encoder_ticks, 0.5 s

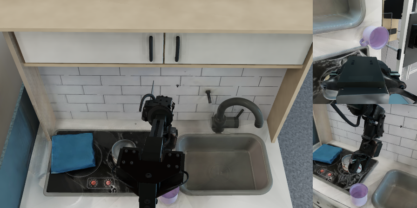R joints -5 15 15 6 85 87, 260 -9 143, -41 11 -91, -91 7 41, 33. Camera -182 -16 945, 61 1 -79, 2 -100 0
1993,2221,2221,2120,3010,3041,33

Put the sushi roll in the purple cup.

2068,2156,2302,1953,3040,3233,0
